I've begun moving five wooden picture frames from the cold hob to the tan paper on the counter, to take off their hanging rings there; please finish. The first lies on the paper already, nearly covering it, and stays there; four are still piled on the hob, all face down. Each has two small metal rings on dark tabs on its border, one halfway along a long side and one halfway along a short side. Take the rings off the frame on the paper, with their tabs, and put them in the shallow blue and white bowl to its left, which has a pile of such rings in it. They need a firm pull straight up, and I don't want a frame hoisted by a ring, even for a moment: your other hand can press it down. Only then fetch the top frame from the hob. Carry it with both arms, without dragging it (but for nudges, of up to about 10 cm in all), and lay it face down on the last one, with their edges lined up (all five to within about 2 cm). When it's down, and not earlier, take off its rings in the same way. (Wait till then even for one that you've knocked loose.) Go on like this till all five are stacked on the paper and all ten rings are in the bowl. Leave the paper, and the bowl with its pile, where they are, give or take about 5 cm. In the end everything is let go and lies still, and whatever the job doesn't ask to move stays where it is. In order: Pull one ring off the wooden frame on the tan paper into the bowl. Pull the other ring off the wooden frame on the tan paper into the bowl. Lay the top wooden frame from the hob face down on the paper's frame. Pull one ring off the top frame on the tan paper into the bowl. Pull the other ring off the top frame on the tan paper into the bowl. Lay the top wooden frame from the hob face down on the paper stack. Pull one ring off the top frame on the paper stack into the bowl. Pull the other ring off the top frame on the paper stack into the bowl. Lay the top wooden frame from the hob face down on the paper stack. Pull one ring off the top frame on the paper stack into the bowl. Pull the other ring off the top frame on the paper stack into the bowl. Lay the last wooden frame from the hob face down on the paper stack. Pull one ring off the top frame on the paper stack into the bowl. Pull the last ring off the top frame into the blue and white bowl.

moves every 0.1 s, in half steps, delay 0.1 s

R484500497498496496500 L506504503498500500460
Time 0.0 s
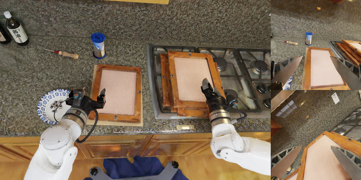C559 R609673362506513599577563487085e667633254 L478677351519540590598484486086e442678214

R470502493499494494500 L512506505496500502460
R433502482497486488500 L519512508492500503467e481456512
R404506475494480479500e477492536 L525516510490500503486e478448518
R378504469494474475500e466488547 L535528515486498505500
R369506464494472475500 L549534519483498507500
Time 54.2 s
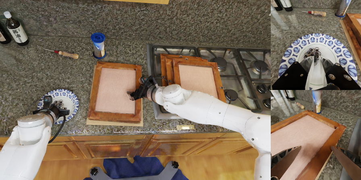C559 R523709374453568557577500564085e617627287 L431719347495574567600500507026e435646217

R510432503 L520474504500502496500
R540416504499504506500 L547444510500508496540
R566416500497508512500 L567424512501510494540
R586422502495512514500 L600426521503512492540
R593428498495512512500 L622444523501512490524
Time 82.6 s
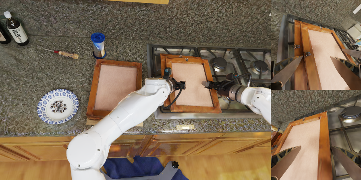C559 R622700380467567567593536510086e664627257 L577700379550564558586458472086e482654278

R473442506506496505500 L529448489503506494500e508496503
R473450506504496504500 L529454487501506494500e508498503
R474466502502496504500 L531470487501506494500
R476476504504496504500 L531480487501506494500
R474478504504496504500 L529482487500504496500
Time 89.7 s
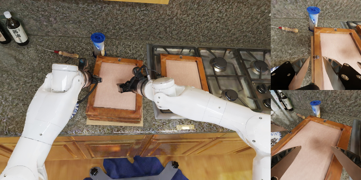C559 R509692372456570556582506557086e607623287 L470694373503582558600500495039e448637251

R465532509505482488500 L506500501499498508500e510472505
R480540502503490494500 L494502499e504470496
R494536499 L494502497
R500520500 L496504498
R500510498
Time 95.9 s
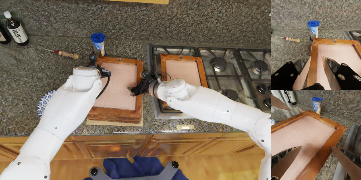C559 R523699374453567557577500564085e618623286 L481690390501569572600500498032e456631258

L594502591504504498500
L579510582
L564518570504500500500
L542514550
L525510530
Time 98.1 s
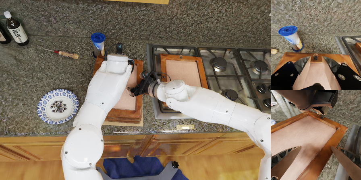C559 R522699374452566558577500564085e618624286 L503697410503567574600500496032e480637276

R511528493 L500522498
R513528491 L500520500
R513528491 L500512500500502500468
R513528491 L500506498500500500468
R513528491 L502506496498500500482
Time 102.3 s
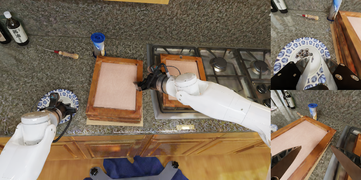C559 R537688376454566559582505558085e628619281 L449702347505575566600492501027e435643219

R599504517495518510500 L593404537503512490540
R597504519495518512500 L603420542501510490540
R597506517495516512500 L615452543501512490540
R597506517495516512500 L618474545503512490524
R597508517495516510500 L623494543501510490511
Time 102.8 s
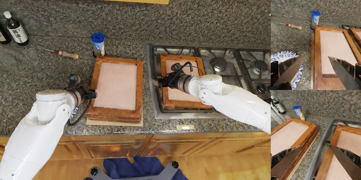C559 R559690380457565562588515545085e642621276 L475688357518573566598483492083e439638231

R597508517495516510500 L625496544499510490500
R597508517495518512500 L625496542499512490500
R599508519495518512500 L623496543501512490500e536502572
R599508519495516510500 L625496544501510490500e542508572
R601510517495516510500 L627494544501510488500
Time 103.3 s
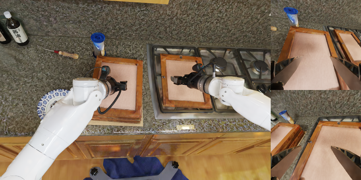C559 R584692384460565565592525531085e652625269 L508688368531571563595474482084e448635249

R599512517495518512500 L626492546501510488500
R601512517495518510500 L622496545499510488500
R597512515495516510500 L624494546499512488500
R595510517497516510500 L622494545501510488500
R577510513497514508500 L620504545501508488500
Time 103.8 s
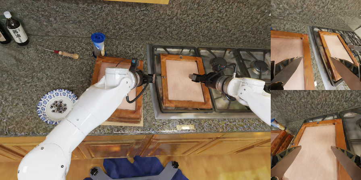C559 R609695388464564568593534517085e659629265 L541687379545567559589465473084e464637266

R561508510495512508500 L621514543499510488500e585534558
R539504508497508506500 L603530540499508490500e580542548
R530502507 L589542536499506488500
R514502503 L556536525501504492500
R506500503 L531526515498502496500
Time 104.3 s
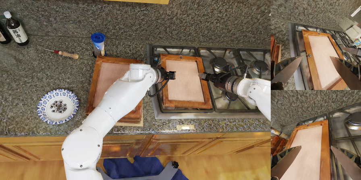C559 R619696390466564569592537510085e661631263 L567695387555563555583457466084e481643277

L511510509
L506504503
hold
hold
L504502496
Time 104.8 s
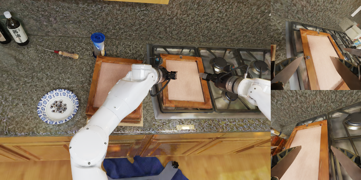C559 R619697390466564569592537510085e661631263 L568696389556562555583456466084e484644279

L502502496
L502500498
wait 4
R498512500 L502512498
R496522500 L500526498
R496536498 L500542496
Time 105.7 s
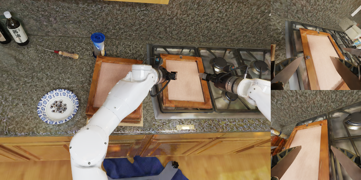C559 R619698390466564569592537510085e660632263 L568699389556562555583456466084e484645279

R496544498 L500548498
R492542497 L506538499
R490532499 L514524499
R482516498 L524510496
R476506496 L525506492
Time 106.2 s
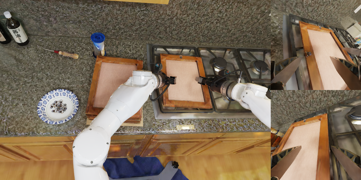C559 R617706390467564569592537510085e660634265 L570706389555563555583456466084e485649279

R476500496 L525502488
R470498495 L532502485
R470496495 L530500485
R472494495 L528498484
R472484497 L527488486
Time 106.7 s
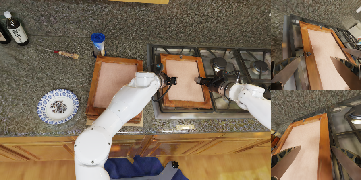C559 R616707390469565570593536508086e659633265 L571707389553563556585458468086e486648279

R472476499 L527478488
R474462502 L527464488
R476446504 L529450491500504496500
R475444506504498504500 L531446493503504494500
R478454504504498504500 L531454491503504494500e500498500
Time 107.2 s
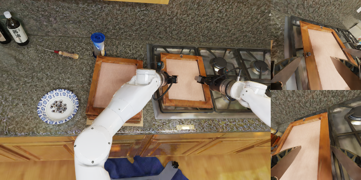C559 R616701390470566569593535508086e659632265 L570701389552564556585459468086e486647279

R476470500501498506500 L529470487501504494500e500504500
R476476502501498506500 L531478489501506494500
R476480502504496504500 L529484489501506494500
R476480502504496504500 L529484489501504494500
R476480502504496504500 L529484489501504494500
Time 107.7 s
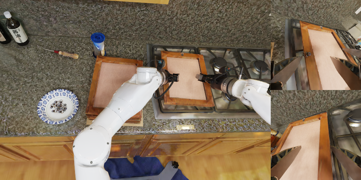C559 R616700390470566569593535507086e659631265 L570700389552564556585459468086e486647279

R476480502504496504500 L529484489501506494500
R476480502504496504500 L529482489501506494500
R476480502502496504500 L529482489501504494500
R476480502502496504500 L529482489501504494500
R476480502504496504500 L529482489501506494500
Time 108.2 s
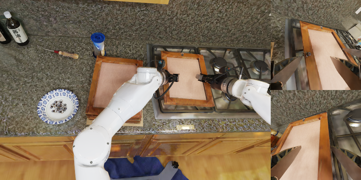C559 R616700390470566569593535507086e659631265 L570700389552564556585459468086e486647279

R474480504504496504500 L529482491501506494500
R474480502504496504500 L529482491501504494500
R476482502504496504500 L529482491501504494500
R476482502504496504500 L529482491503506494500
R478482502504496504500 L531482489503506494500
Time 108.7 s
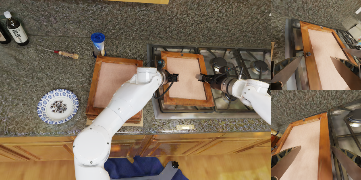C559 R616700390470566569593535507086e659631265 L570700389552564556585459468086e486647279

R476482502501496506500 L531484489501504494500
R476482502501496506500 L529486487501504494500
R476482502504496504500 L529484489501506494500
R474484502504496504500 L529484489501506494500
R470474499502496504500 L525474490501504494500
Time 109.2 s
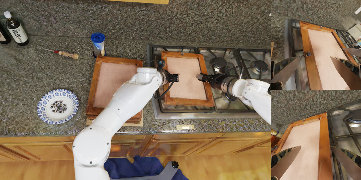C559 R616700390470566569593536507086e659630264 L570700389552564556585459468086e485646279

R470464499 L523464488501504494500
R458438498504496504500 L511438487501506494500
R446420497504496504500 L499420486501506494500
R415414490504496504500 L469416483503504494500
R393422484504496504500 L446422477503504494500
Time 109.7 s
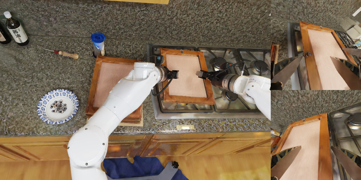C559 R610689389471566569593536506086e658627264 L565689387553564555585458468086e480643277

R372448476504494504500 L426450473502504496500
R368470474504496504500 L422470471502506496500
R366486470502494502500 L421486469500506496500
R364486471502494502500 L418486470500506496500
R366488472 L420486471502506496500
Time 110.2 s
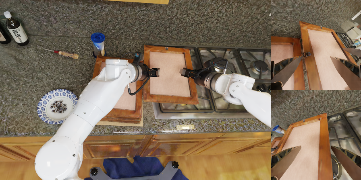C559 R580684383470565570593536506086e650622270 L534685382553564555585458467086e462641266

R364490469502494502500 L418484472503504494500
R366490468502494502500 L420484471501504494500
R366490468 L418486472500506496500
R366490468 L418484474502506496500
R364488467 L416482476503504494500
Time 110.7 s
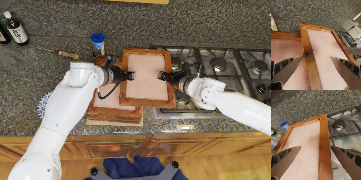C559 R552685376470565570593536506086e635620278 L506686375553564555585459466086e452641256

R366488468 L418482476501504494500
R366488468502496504500 L418482478501504494500e484480474
R376490471e427518529 L425484481503504494500e488480481
R384492471502496502500e433526528 L433490484503504494500
R418510478 L467508489501504494500
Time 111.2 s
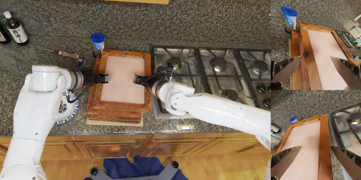C559 R529686371472566570593535505086e621621284 L483687371554564554584458466086e447640251

R441524485502494504500 L490520495
R467526491502496504500 L517522493503506494500
R476520494502496504500 L522516496503504494500
R481512492e501520506 L529508495503506494500
R483510488e503520506 L531506493502506496500e500490498
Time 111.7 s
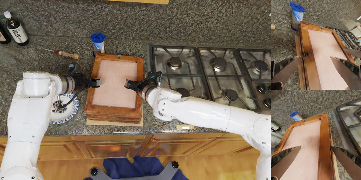C559 R523693370471565570593536506086e616625287 L478694370553564555585458467086e446641250

R490502495 L518502496500506496500e504488504
R498502502 L507504495498506496500
R508500501 L496498498498504496500
R518498500 L484496499
R516500499 L488496501
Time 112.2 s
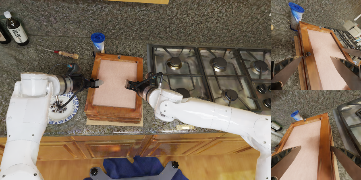C559 R524693370468565569592538508086e618628287 L477693370557562554582456464086e447640251

R510498503 L492496503
R504498502
R504498502
R504498502
R504498502
R504498502
R504498502
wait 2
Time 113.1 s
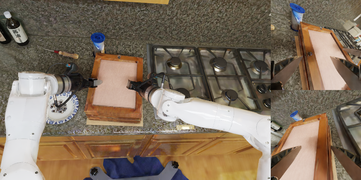C559 R526693370468564570592538507086e619627287 L476693370556562554583456464086e448639251

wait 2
R500486500 L500486500
R502472500 L498472500
R494458501502494496500 L496464502500500502460
R484452503503488492500 L491464505500496504460
R465470505505474484500 L491476509502486520467
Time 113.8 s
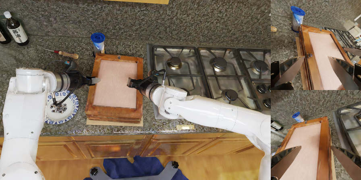C559 R525686371467565569593534512086e618625286 L475687371555564554584457466052e448637250

R451492506508462479500 L489494509501476538486
R451506506510458475500 L504500502500476542495e488474473
R451504508510458475500 L508502503500476544500e501470490
R449504507510460475500 L498512500498476544500
R451504508510460475500 L500512500498476542500
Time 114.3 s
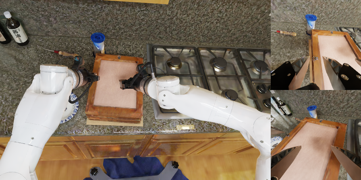C559 R511686372456569558584509553086e610622286 L470688373508577563600496493038e447631247

R455520506508470481500 L506504501500488524500
R463530509505480486500 L508502499499500506500
R478540500501490492500 L496502500e504480498
R492536499 L496502500e506476497
R498522500 L494502499
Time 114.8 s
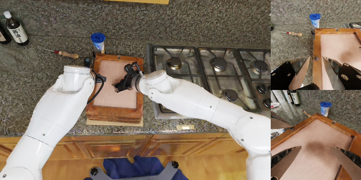C559 R505692373455571555577500563086e602623287 L471688373501577563600502495038e448628249

R498510498 L496504498
R496502498
R496502498
R496502498
R496502498
R496502498
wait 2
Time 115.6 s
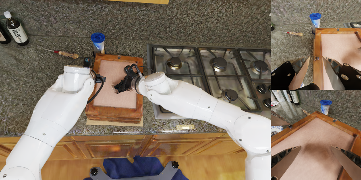C559 R505693373455571555577500563086e602625287 L471688373501578563600503495038e448627248

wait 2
R502508498 L500510496
R504516496 L499520492500496500500
R507524495 L499528494
R511530493 L500528496
R511530493 L498524498
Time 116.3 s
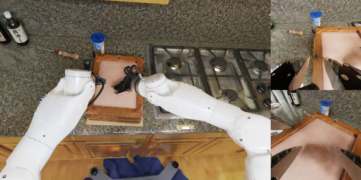C559 R504693373454569556578501563086e602625287 L471692372500577563600502497038e448628248

R511528493 L500522498e502492500
R511528493 L500514498500500500462e504490500
R511528493 L498508498498502502462
R511528493 L500508496498502502477
R511528493 L502508496498500502478
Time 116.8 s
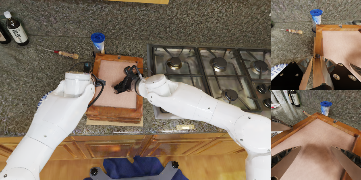C559 R504693373454569556578501563086e603625288 L471694373500577564600502497023e448627248

R511528493 L502508496498500502478
R511528493 L502508496498500500478
R511528493 L502500500
R511528493 L502492504
R511528493 L501482506
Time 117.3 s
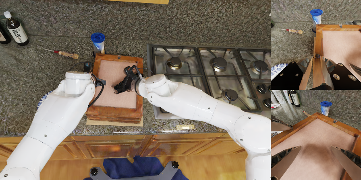C559 R504693373454569556578501563086e603625288 L471694373500578563600502497023e448627247

R511528493 L501472510
R511528493 L488452499
R511528493496500496500 L475434490504498500490
R511528493496500496500 L439474460504494498490
R511528493496500496500 L413514436504494498490e451522419
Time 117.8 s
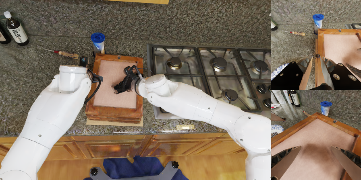C559 R504693373454568556578501563086e603625288 L461686367499577564600502500023e445628241

R511520495496500496500 L406558433502494498490e453536419
R508512497496498496500 L421582443502494500490
R506504499496498496500 L427598443500494498490
R504498500 L429602445500496498490
R504496500 L434596454500494498490
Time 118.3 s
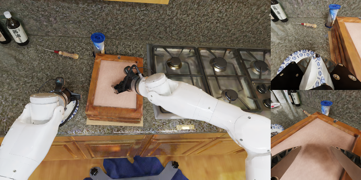C559 R505693373454570555577500564085e602625287 L440706353496575567600501505023e437637225

R502496502 L445592461500494498490
L464564473
L478544480
R502500500 L488516495
R502502498 L492508497
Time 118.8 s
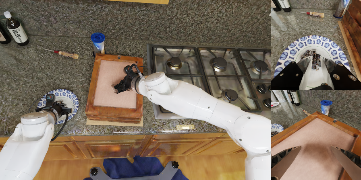C559 R505693373455570555577500564085e602625287 L433718348495575567600500507023e435642219

L496502500
hold
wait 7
R500496500 L500500500500498500514
R500494500 L500500500500498500511
R502484500 L510488505502502500508
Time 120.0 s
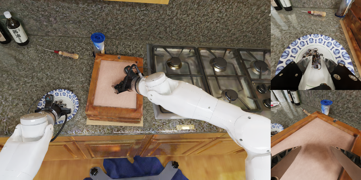C559 R505693373455571555577500564085e603624287 L432719348494575566600500508032e435642220

R502476500 L515476511
R514474503 L528444525
R526478502 L541418536502502500500
R544486504504500504500 L554396551504506500500
R552494503506498505500 L561392556504506500500
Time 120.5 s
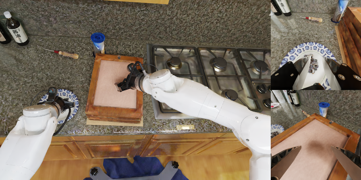C559 R510688373454569556577500564085e608622286 L440705354496574567600500506032e437637225

R554502501 L563394560506504501500
R548500502504498504500 L565400562504504500500
R538504503 L576426571504504500500
R534512501 L585446582e543470578
R514516499 L591482583502504500500
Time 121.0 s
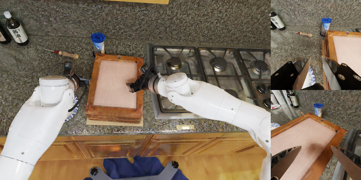C559 R522690374452567557576500565085e618621285 L460684372498572569600500503032e445627241

R502520500 L595496585
R496518498 L593502585502502500500
R496512498 L592502587504504500500
R496504498 L588504586
R496502498 L590506587502502500500
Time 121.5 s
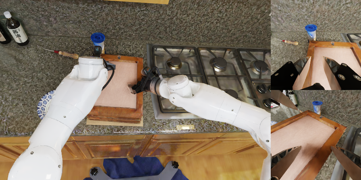C559 R523693374452567557577500564085e620623285 L485685394501571570600500499032e463626262

R496502498 L581510578
R496500498 L568516568504502498500
R496500498 L542514548e561530536
L524510528
L507500515
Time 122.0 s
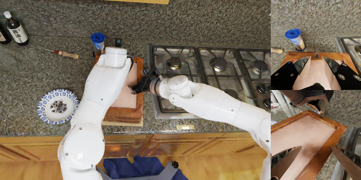C559 R523693374452567557576500565085e620623285 L501688409502569572600500497032e481630275

L504498504
hold
hold
hold
R500508498 L502510498
R502516496 L502522498
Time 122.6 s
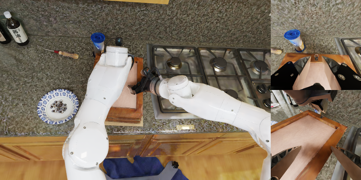C559 R522693374451567557576500565085e620623285 L502688410503569572600500497032e483632276

R507524495 L500528496
R509530491 L498526498
R509528491 L498522500
R509528491 L500522498
R509528493496500496500 L500512498500500502468
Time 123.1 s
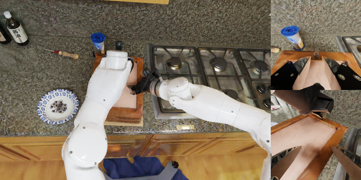C559 R522693374450565558576501565085e621624286 L502694410503569572600499497032e482633277

R509528493496500496500 L498508498498500502468
R511528491496500496500 L502498502498500500482
R511528491496500496500 L501490506498500500491
R509528491494500495500 L501478508500500500491
R509528491495500493500 L501468510502500500491
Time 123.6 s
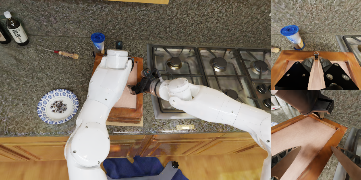C559 R522693374450564558576501565085e621624286 L502694410502571571600500497010e482633276

R509528491495500493500 L483450492
R509528491496500496500 L464432475502498498491
R509528491496500496500 L431460437500496500491
R509528491494500495500 L420492408498498500491
R509520493494500495500 L413504396496500500491
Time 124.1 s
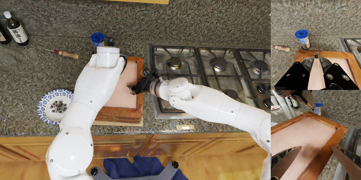C559 R522693374450564558576501565085e621623286 L484684396500570571600500501010e466628264

R506512497496500496500 L421504396496500500491
R504504498496500496500 L415504398
R502496500 L413504398498500500491
R500496500 L413512398496498500491
R498496500 L417520400496498500491
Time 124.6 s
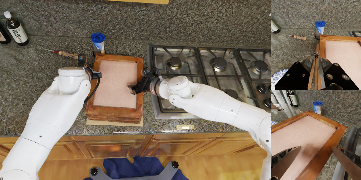C559 R523693374452567557576500565085e620623286 L459686370498572569600500503010e444631240

L422550408498498500491
L425574417498498500491
R500498500 L433594420496498500491
R500500498 L435600426496496498491
L446602435494498497491
